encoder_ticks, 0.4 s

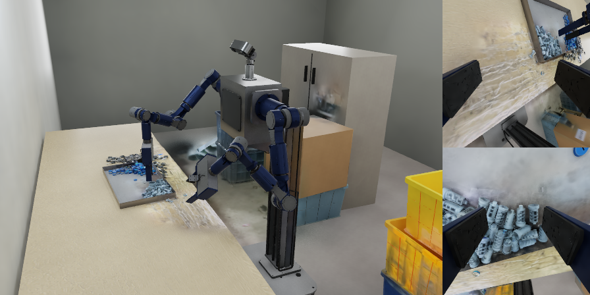R joints -43 97 64 -68 15 113 45, 523 -129 65, 0 0 -100, -27 -96 0, 61. L joints -91 -70 100 -141 -51 94 -32, 432 242 137, 33 -64 -69, -27 -77 59, 86. Torso joints 670. Base. Head 0 54. Camera 863 1640 857, -35 -87 -34, -93 38 0
1557,3156,2781,1280,2215,3328,2555,61,1011,1246,3183,443,1468,3113,1682,86,670,0,0,2048,2048,2661

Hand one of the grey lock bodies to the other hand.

1542,3156,2781,1288,2210,3310,2555,61,1011,1246,3183,443,1468,3113,1682,86,670,0,0,2048,2048,2660
